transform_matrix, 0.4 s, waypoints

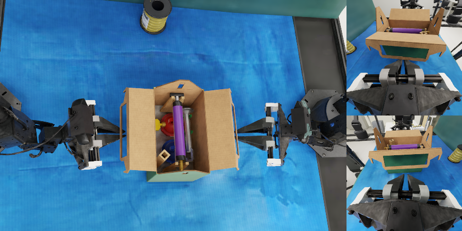R -54 -161 114, 9 92 -39, 100 -10 0, 6. L -49 138 96, 10 -92 -38, -99 -11 0, 0. Camera -249 189 892, 29 -22 -93, -5 -98 21
right matrix: 0.038 0.995 0.088 -0.054 0.390 -0.096 0.916 -0.161 0.920 0.000 -0.392 0.114; gripper: 0.006
left matrix: 0.039 -0.994 0.104 -0.049 -0.373 -0.111 -0.921 0.138 0.927 -0.003 -0.375 0.096; gripper: 0.000

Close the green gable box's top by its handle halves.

right matrix: 0.051 0.995 0.086 -0.054 0.403 -0.099 0.910 -0.135 0.914 -0.012 -0.406 0.136; gripper: 0.000
left matrix: 0.053 -0.994 0.099 -0.051 -0.377 -0.112 -0.920 0.134 0.925 0.012 -0.380 0.143
